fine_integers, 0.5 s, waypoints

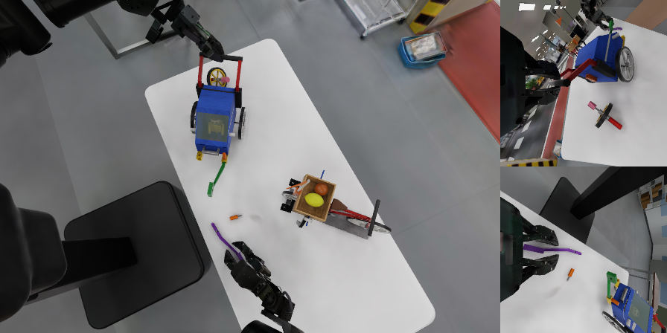R 364 -198 32, -28 66 -70, 92 40 1, 24. L 587 357 215, 46 -66 -59, 48 74 -47, 16. Camera 449 -166 899, 10 22 -97, 91 -42 0
36379,-19775,3248,-13193,-20312,-5648,2428,58655,35653,21522,4069,23111,-8493,1587

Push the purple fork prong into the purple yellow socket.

35501,-18069,1226,-13237,-20308,-5580,2572,58647,35640,21529,4062,23108,-8496,0
